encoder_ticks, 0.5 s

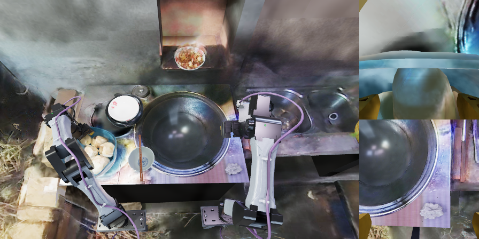R joints -12 77 97 -83 -6 -10, 275 -269 470, 45 1 -89, 0 -100 -2, 93. L joints 31 121 102 -66 3 -14, 371 442 252, 10 0 -100, 70 -71 7, 70. Camera -86 -16 1157, 52 -3 -85, -5 -100 1
1913,2925,3147,1099,1978,1934,93,2399,3425,3206,1301,2080,1888,70

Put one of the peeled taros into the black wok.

1913,2925,3147,1099,1978,1934,93,2400,3443,3200,1296,2096,1888,66
